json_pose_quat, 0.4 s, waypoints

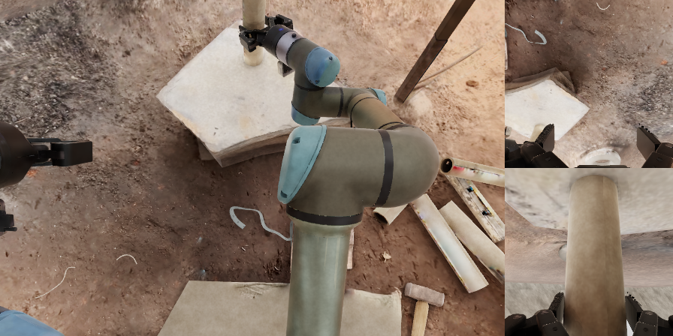R 900 13 135, 76 54 -36, -58 82 1, 67. L 376 288 432, 50 0 -87, 2 100 1, 88. Camera 150 1 907, 38 0 -92, 2 -100 0
{"right": {"position": [0.900, 0.013, 0.135], "rotation": [0.541, -0.247, 0.785, 0.173], "gripper": 0.067}, "left": {"position": [0.376, 0.288, 0.432], "rotation": [0.257, 0.010, 0.966, 0.004], "gripper": 0.088}}

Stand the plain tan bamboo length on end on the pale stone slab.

{"right": {"position": [0.817, -0.087, 0.166], "rotation": [0.511, -0.293, 0.791, 0.169], "gripper": 0.088}}
